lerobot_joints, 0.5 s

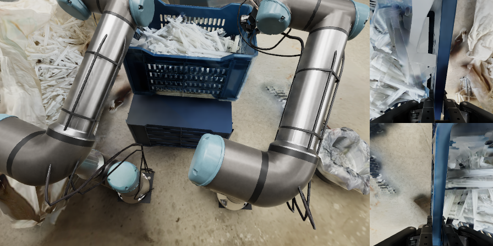R joints 74 -103 78 -86 -85 -14, 478 -218 532, 37 -1 -93, 3 100 0, 14. L joints 71 -101 77 -87 -84 -16, 490 243 533, 37 -1 -93, 2 100 0, 14. Camera -191 6 1010, 49 1 -87, 6 -100 2
{"right_j1.pos": 73.6, "right_j2.pos": -102.6, "right_j3.pos": 77.8, "right_j4.pos": -86.5, "right_j5.pos": -84.7, "right_j6.pos": -14.0, "right_grip.pos": 16, "left_j1.pos": 71.0, "left_j2.pos": -101.3, "left_j3.pos": 76.9, "left_j4.pos": -86.6, "left_j5.pos": -83.6, "left_j6.pos": -16.4, "left_grip.pos": 16}

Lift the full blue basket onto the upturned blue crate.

{"right_j1.pos": 72.7, "right_j2.pos": -107.8, "right_j3.pos": 83.1, "right_j4.pos": -86.3, "right_j5.pos": -84.3, "right_j6.pos": -14.8, "right_grip.pos": 0, "left_j1.pos": 69.8, "left_j2.pos": -106.6, "left_j3.pos": 82.3, "left_j4.pos": -86.6, "left_j5.pos": -83.2, "left_j6.pos": -17.5, "left_grip.pos": 0}
